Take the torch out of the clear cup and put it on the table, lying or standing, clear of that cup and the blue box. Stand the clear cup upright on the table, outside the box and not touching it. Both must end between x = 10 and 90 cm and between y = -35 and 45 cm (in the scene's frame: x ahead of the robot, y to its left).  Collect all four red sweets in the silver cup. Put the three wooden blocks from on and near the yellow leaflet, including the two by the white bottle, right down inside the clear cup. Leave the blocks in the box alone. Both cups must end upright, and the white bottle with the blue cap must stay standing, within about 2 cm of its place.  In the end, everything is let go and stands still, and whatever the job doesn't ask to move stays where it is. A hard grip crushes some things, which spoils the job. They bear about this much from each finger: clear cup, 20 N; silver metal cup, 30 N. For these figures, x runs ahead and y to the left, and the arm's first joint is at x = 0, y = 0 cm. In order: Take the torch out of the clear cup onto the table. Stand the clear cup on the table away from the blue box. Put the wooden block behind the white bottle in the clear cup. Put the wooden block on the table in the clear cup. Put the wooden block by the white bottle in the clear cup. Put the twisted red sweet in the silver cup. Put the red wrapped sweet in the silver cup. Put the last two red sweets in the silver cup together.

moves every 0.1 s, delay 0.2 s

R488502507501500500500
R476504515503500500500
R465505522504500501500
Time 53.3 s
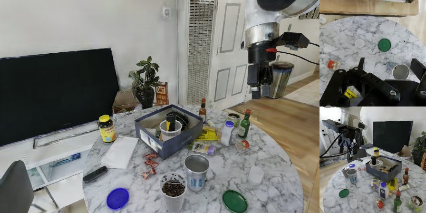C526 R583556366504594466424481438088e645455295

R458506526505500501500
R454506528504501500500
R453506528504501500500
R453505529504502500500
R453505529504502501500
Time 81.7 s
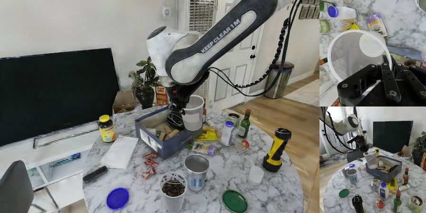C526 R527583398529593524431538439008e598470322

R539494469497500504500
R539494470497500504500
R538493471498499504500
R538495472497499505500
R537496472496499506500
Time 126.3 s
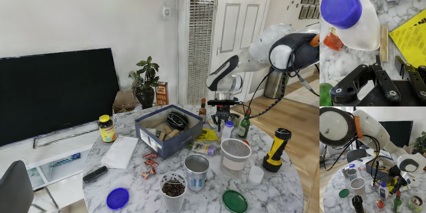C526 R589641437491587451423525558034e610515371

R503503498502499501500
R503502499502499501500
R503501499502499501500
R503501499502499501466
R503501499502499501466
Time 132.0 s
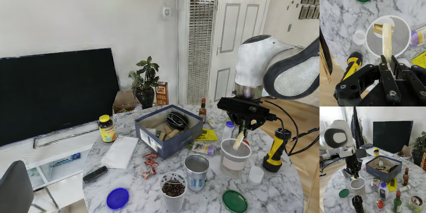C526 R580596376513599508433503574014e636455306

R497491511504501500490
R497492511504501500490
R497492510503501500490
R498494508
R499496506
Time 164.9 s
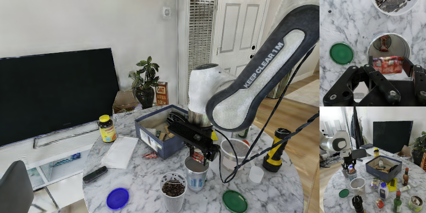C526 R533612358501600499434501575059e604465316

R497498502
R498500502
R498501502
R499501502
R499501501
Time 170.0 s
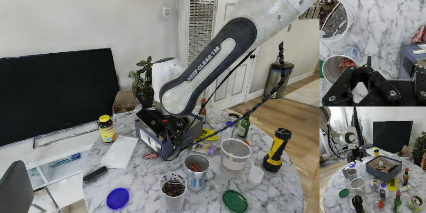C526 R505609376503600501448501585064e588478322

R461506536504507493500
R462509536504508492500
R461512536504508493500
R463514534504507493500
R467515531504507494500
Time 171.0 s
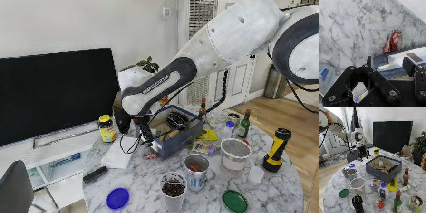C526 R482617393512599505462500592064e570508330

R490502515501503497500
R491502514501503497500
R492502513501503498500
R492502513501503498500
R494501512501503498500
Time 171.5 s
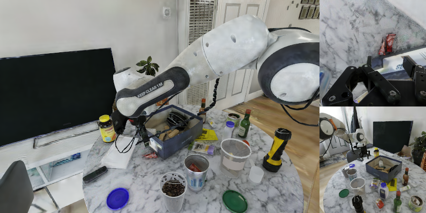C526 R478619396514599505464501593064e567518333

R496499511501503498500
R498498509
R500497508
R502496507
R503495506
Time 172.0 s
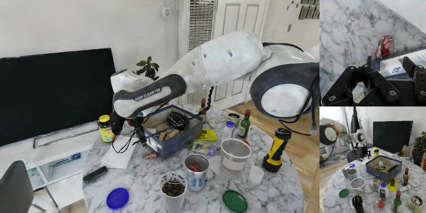C526 R476620398515599505466500594064e567526334

R504495506
R502495506
R500496504
R499498502
hold
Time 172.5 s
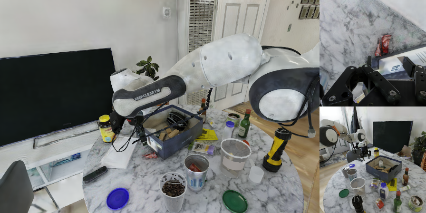C526 R477620399516599505467501594064e567528335

hold
hold
hold
hold
hold
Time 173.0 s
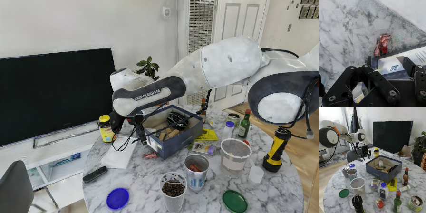C526 R476620399516599505467500594064e567530335

R502513503
R504527505
R505541507
R504549508
R502552509
R501551509501499503500
R499544508501499503500
R498536507501499503500
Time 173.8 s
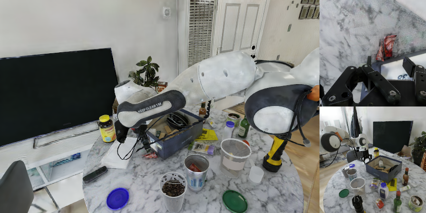C526 R480634400519598504468502595064e567537337

R497525504501499503500
R496517501501499504500
R496509501501499503500
R497503501
R497501500
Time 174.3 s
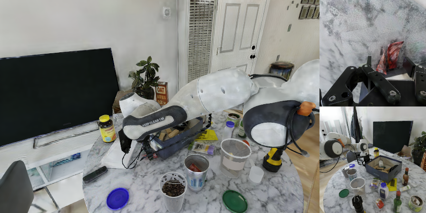C526 R482646401518598504468502595064e568545337

R497500500
R497500500501499502460e498489498
R497500500501499502460
R499500499500499501460
R501499498500499500460
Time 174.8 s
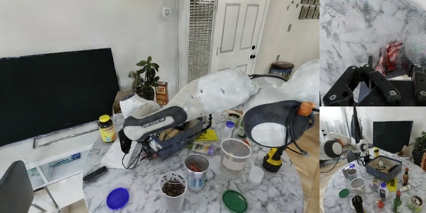C526 R481646401517598505468501595055e568545337

R502498499500499500460
R502498499500499500469
R502499500499499500477
R502499500499499499478
R500499500500499500478
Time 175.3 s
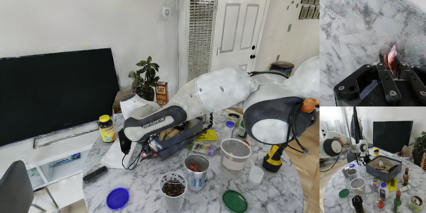C526 R481646401516599506467500595021e567543337

hold
hold
hold
hold
R497480494
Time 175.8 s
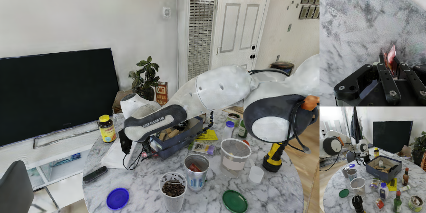C526 R481646401516598505467500594020e567540337

R496460488
R497440486
R500428486
R505424490
R511425493499501497490
R520436493499501496490
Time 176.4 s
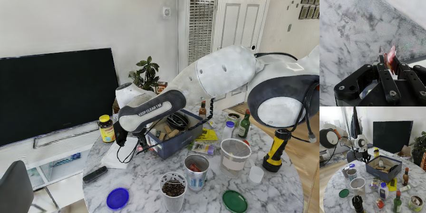C526 R477631398513599506466499594020e566529334

R525446492500501496490
R534461487500500497490
R541471481500499498490
R545482477500498500490
R548488475500497501490
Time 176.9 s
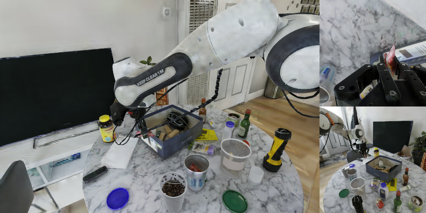C526 R480608395513599504466500594020e570509331

R551493474500497501490
R552495474500497502490
R551495474500497502490
R550495474500497502490
R548494474500497503490
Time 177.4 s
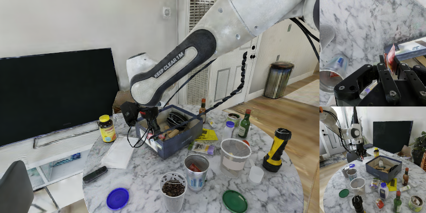C526 R493606385511599503464502593020e578489325

R546494475500497503490
R545495476500497503490
R544495476500497504490
R542497476500497504490
R541497476500497504490
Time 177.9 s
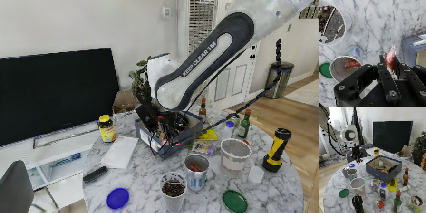C526 R509606375508600501461502592020e589476320

R528496483501498503490
R524497485501498503490
R520497487501498503490
R519498489501498503490
R513498493501498503490
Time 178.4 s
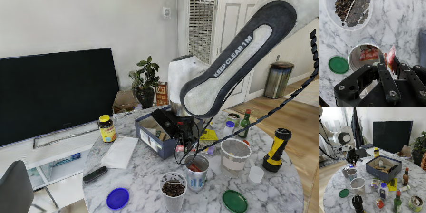C526 R522607366504600500458502591020e598468316

R511497495
R508497496
R506497497
R504497498501499502490
R503497499
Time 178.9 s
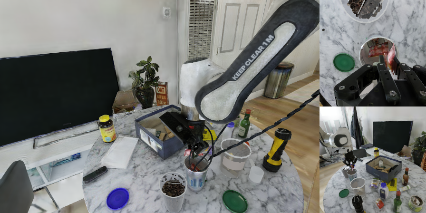C526 R529608361502600499457502590020e603465315

R503497499
R503497499501499502490
R502497500
R499496502
R496496503
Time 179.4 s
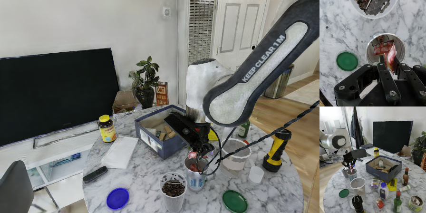C526 R532609359502600499456501590020e605464314

R494495504
R493495505
R493496505
R493496505
R494496505
R495497505
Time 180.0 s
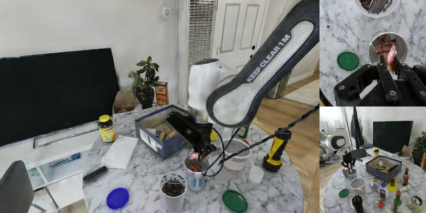C526 R533609358501600499455501590020e606464313

R496498504
R497500503
R499501503
R500502502
R501502502
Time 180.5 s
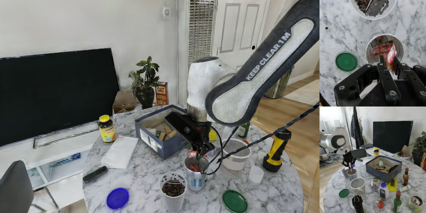C526 R531607359499600500455500589020e606463313

R501502501
R501502501
R501502501
R501502500
hold
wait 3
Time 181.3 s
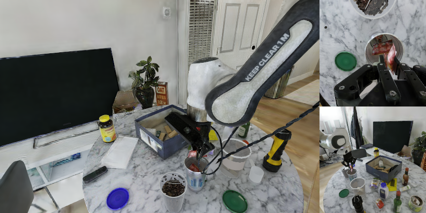C526 R532608359500600500455500589020e605464314

hold
R498507500
R495515501
R494523502
R493528502
R493531502
R493532502
R496527500499501503490
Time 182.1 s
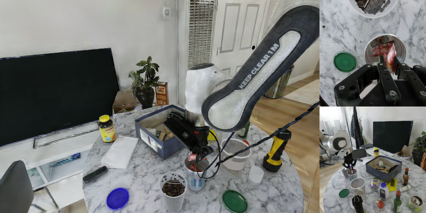C526 R532613359502600500455501589020e602466315

R498522499499501503490
R498513499499500504490
R497507500500499504490
R498504500500499503515
R498503500500499503515
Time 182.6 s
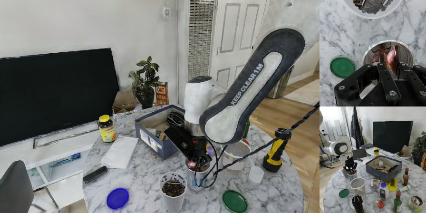C526 R532621359503600500456501590020e596470317

R498503500500499503515
R498503501500499503507
R499502500
hold
hold
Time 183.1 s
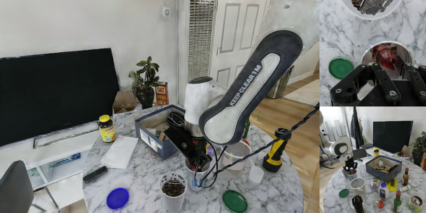C526 R531622360501600500456501590035e595470317

R501499499
R501498499
R501498499
R501498499
R501479499
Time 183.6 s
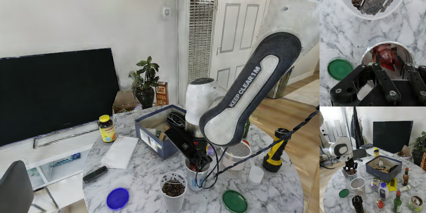C526 R531623359500600500455500589035e596470317

R500460500
R501443499
R505432499
R508427499500501498540
R510428498500501498540
R511430497501501497540
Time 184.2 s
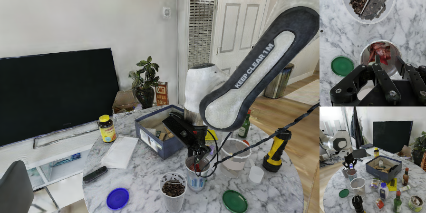C526 R528609360498600499455500589037e603465315

R511433497501501497540
R510453497501502497531
R508471499501502497522
R507488501501502496513
R507498501501502495500
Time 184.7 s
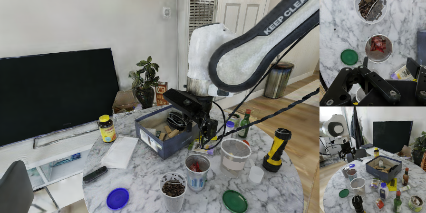C526 R529586359496600499454499589080e619458310

R506501502501502495500
R505501502502502495500
R503500502502502497500
R500499502
R499499502
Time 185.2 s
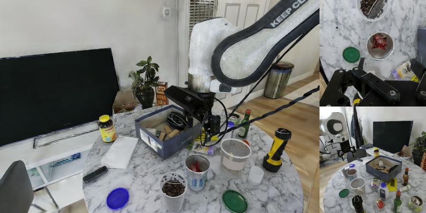C526 R531585359499600499455500589088e621458309

R499499502
R498499502
hold
hold
hold
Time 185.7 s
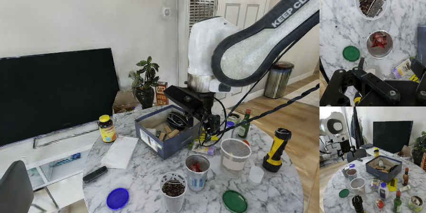C526 R531584359500600500456500590088e621458309

hold
hold
hold
hold
hold
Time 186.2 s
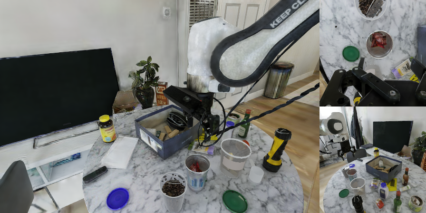C526 R531584359500600500456500590088e621458309

hold
hold
hold
hold
hold
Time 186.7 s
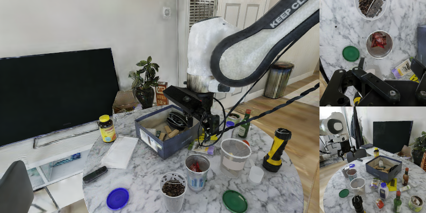C526 R531584359500600500456500590088e621458309

hold
hold
hold
hold
hold
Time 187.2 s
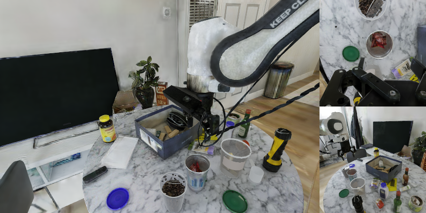C526 R531584359500600500456500590088e621458309

done
